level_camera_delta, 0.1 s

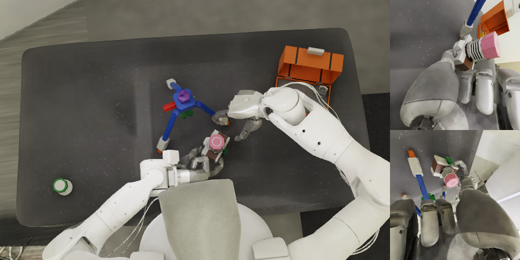R 105 1364 347, -24 93 -28, 73 -2 -68, 64, tips -56 -60 199, -53 -135 198, -23 -77 97, -4 -81 91, 15 -88 82. L 46 1471 292, 48 30 83, 87 -2 -49, 60, tips -51 64 200, -50 137 199, -21 75 100, -1 76 94, 18 83 84. Camera 1538, 0 97 24, 100 0 0

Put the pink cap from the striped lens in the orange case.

R500500500500500500502i500500500 L506507500500501500484t500500500i500499500m500500500r500500500
